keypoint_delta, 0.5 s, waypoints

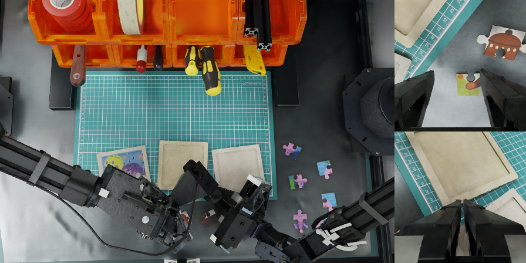R 61 751 17, -62 55 56, 49 -29 82, 0. L -53 761 -28, -1 100 1, 63 1 -78, 41. Camera 790, 3 98 19, 100 -3 0

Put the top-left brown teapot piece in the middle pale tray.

R503491504498497502499497502 L503502494503500496497500502
